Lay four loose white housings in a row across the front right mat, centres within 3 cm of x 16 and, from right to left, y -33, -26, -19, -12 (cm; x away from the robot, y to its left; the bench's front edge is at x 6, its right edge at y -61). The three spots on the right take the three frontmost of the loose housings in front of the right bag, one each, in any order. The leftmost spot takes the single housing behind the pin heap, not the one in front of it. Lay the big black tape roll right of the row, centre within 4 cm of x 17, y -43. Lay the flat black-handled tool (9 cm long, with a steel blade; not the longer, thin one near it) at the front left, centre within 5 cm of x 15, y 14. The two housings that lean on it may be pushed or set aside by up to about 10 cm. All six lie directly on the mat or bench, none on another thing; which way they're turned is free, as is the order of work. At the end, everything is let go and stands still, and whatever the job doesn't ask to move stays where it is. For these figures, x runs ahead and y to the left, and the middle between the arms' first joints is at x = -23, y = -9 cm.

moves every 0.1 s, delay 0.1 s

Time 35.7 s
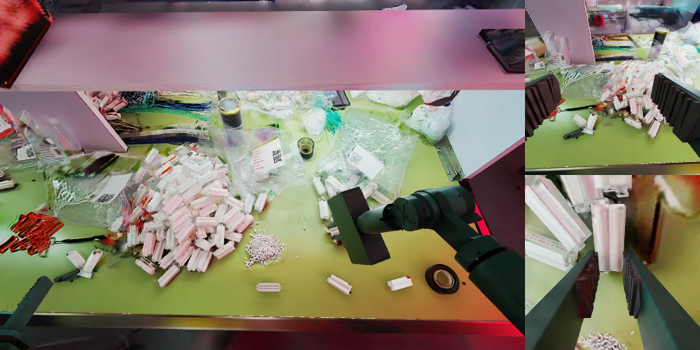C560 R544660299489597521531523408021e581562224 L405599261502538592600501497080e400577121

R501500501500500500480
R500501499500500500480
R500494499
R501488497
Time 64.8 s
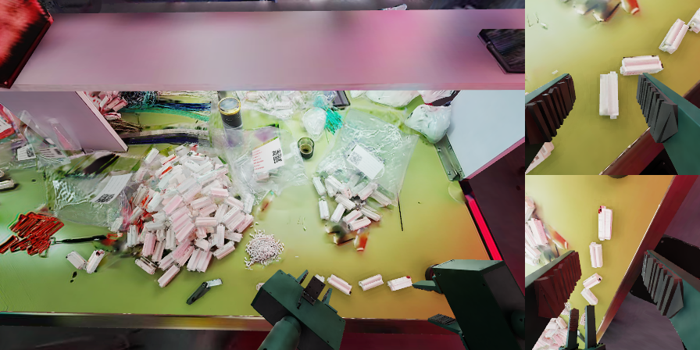C560 R577635256489597520530523408055e607592183 L528652266542578547579494439054e432587203

hold
hold
hold
L495491497
L490482493
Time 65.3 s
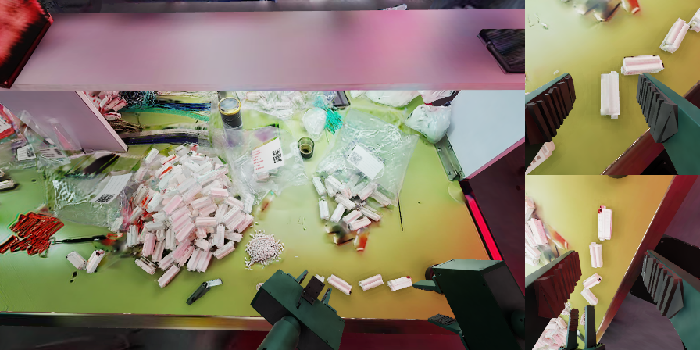C560 R577635256489597520530523408055e607592183 L528650266542578547579494439054e430587204

L483476489
L480472486
L482469487
L484467489
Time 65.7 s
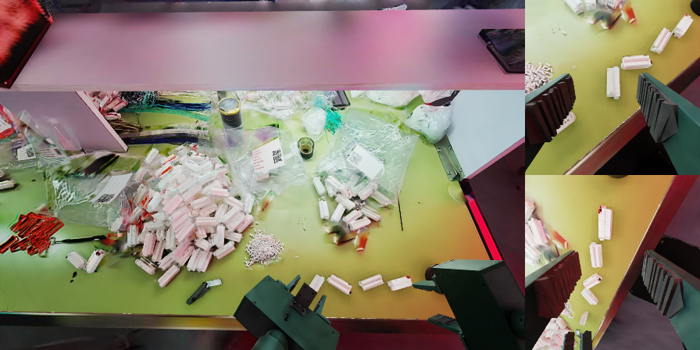C560 R577635256489597520530523408055e607592183 L521640261542578547579494439054e424588203

L491481494
L498497498
hold
hold
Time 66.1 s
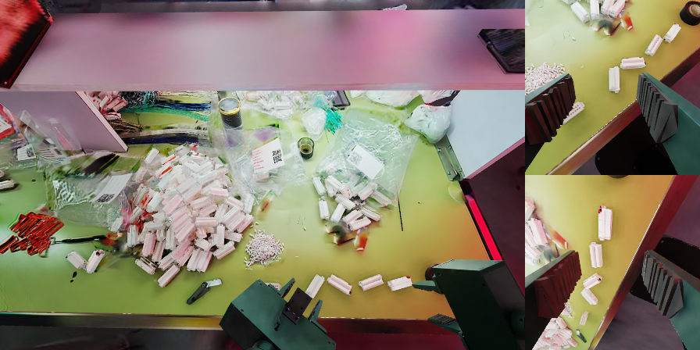C560 R577635256489597520530523408055e607592183 L518632259543577547579494439054e421589202

hold
hold
hold
hold
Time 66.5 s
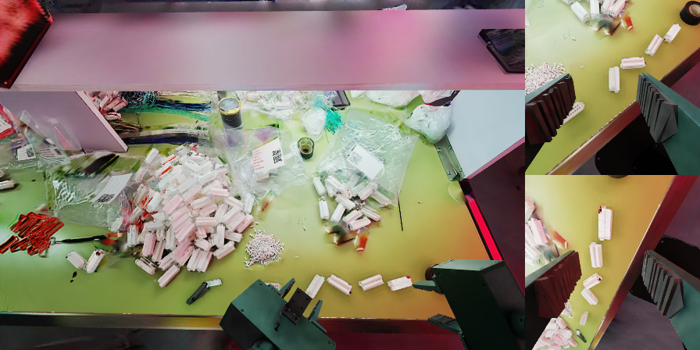C560 R577635256489597520530523408055e607592183 L518632259543577547579494439054e421589202

hold
hold
hold
hold
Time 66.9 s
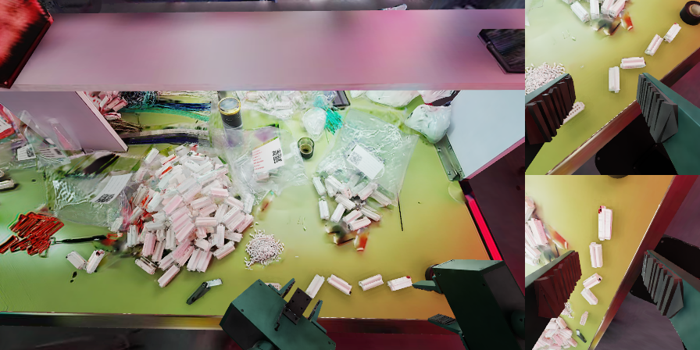C560 R577635256489597520530523408055e607592183 L518632259543577547579494439054e421589202

hold
hold
hold
hold
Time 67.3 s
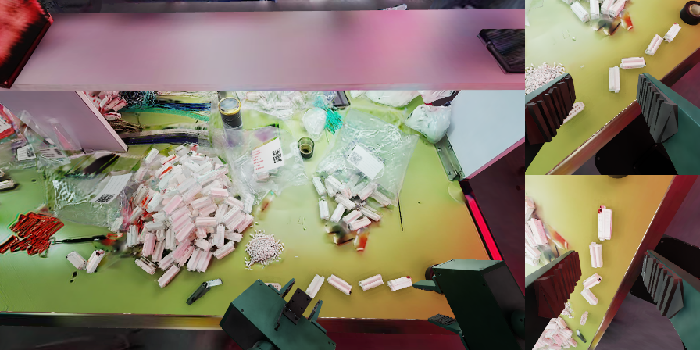C560 R577635256489597520530523408055e607592183 L518632259543577547579494439054e421589202

done
